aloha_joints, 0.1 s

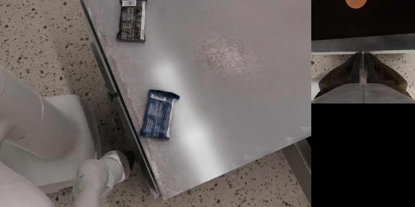R joints -33 44 50 142 34 -26 -43, 279 -141 -406, 41 33 -85, 19 -94 -28, 0. Camera 329 -299 625, 6 30 -95, 98 -19 0
[-0.567, 0.776, 0.878, 2.487, 0.598, -0.456, -0.743, 0.00]

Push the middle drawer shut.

[-0.550, 0.776, 0.870, 2.467, 0.603, -0.445, -0.743, 0.00]
